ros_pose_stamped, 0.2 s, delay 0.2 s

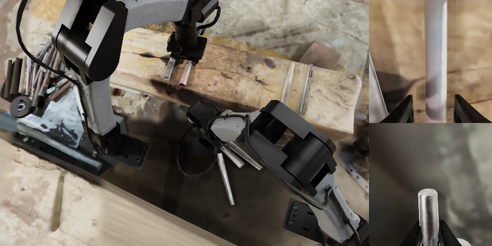R 142 38 13, 2 3 -100, 90 -43 0, 16. L 322 195 166, -6 0 -100, 8 -100 -1, 38. Camera -10 5 862, 20 18 -96, 36 -93 -10
right_pose: {position: {x: 0.1424, y: 0.0381, z: 0.0133}, orientation: {x: -0.845, y: -0.535, z: -0.015, w: 0.007}}
right_gripper: {position: 0.0156}
left_pose: {position: {x: 0.3224, y: 0.1953, z: 0.1659}, orientation: {x: -0.999, y: -0.038, z: 0.032, w: 0.003}}
left_gripper: {position: 0.0379}

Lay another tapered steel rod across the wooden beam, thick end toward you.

right_pose: {position: {x: 0.1577, y: 0.0331, z: 0.1643}, orientation: {x: -0.898, y: -0.439, z: -0.012, w: 0.003}}
right_gripper: {position: 0.0000}
left_pose: {position: {x: 0.3094, y: 0.2201, z: 0.2527}, orientation: {x: -0.999, y: -0.038, z: 0.017, w: -0.006}}
left_gripper: {position: 0.0414}
